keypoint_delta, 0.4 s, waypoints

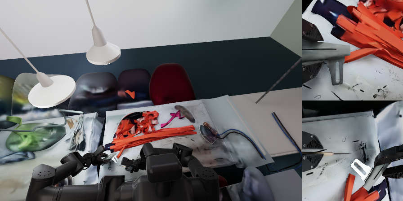R -204 1148 235, -57 82 7, 13 0 99, 10. L -376 1145 299, 37 89 28, 62 -1 -78, 43. Camera 1209, -1 78 62, 100 1 0

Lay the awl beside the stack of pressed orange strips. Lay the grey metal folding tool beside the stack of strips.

R640487528499498516497498496 L634489519491500504515498486
